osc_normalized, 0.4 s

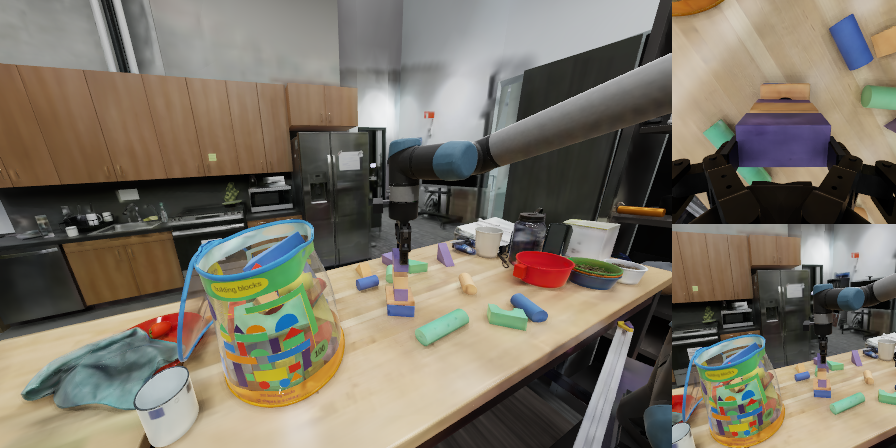R 476 106 176, 0 0 -100, 70 -71 0, 70. Camera 116 563 431, 80 -53 -27, -57 -82 -7

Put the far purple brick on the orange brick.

[-0.003, 0.000, -0.024, 0.000, -0.006, 0.017, -1.00]
